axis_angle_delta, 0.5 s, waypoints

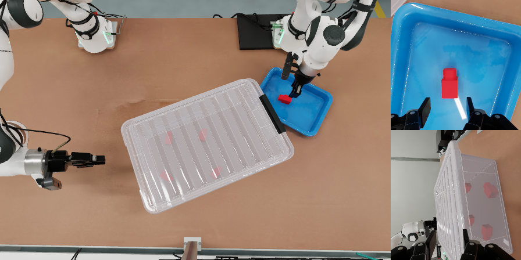R 692 -319 231, -10 95 -30, 3 -30 -95, 42. L 333 464 99, 2 -1 -100, -94 34 -2, 55. Camera 865 35 1058, -33 -2 -94, -1 100 -2

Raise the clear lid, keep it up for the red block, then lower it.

right position: 1.4 7.6 -5.1; rotation: 0.99 0.09 -0.05 17.7; gripper: 4.2
left position: 0.3 -0.6 -5.6; rotation: 0.23 0.59 0.77 1.9; gripper: 5.6
